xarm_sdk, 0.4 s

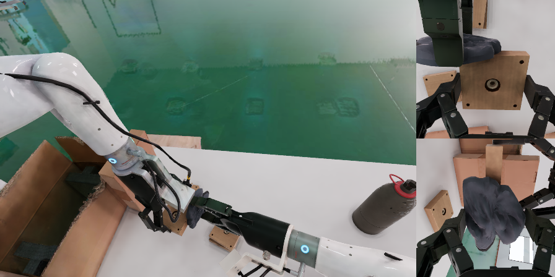R 421 179 168, 23 95 -22, 4 22 98, 73. L 391 230 157, -5 -21 -98, -98 21 1, 79. Camera 215 31 712, 61 24 -75, 24 -96 -12
right.set_servo_cartesian([421.2, 178.8, 167.6, 102.8, 0.4, 166.7])
right.set_gripper_position(660)
left.set_servo_cartesian([391.5, 229.6, 157.1, 179.6, -12.2, -102.1])
left.set_gripper_position(709)

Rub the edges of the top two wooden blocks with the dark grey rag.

right.set_servo_cartesian([362.3, 192.8, 168.0, 102.8, 0.3, 167.0])
right.set_gripper_position(295)
left.set_servo_cartesian([390.7, 226.8, 156.7, 179.7, -12.7, -102.2])
left.set_gripper_position(341)
